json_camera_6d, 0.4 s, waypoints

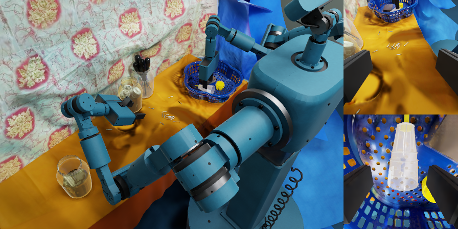R 185 -164 1469, 3 68 73, 50 -65 58, 57. L -143 -17 1140, 60 0 80, 64 59 -49, 72. Camera 1022, 0 -69 -72
{"right": {"position": [0.185, -0.164, 1.469], "rotation": [-0.866, -0.346, 0.361, 0.499, -0.647, 0.576], "gripper": 0.057}, "left": {"position": [-0.143, -0.017, 1.140], "rotation": [0.472, -0.807, -0.354, 0.644, 0.590, -0.487], "gripper": 0.072}}

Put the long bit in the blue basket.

{"right": {"position": [0.119, -0.130, 1.385], "rotation": [-0.932, -0.288, 0.218, 0.358, -0.652, 0.668], "gripper": 0.041}, "left": {"position": [-0.143, -0.017, 1.140], "rotation": [0.472, -0.808, -0.354, 0.644, 0.590, -0.487], "gripper": 0.072}}
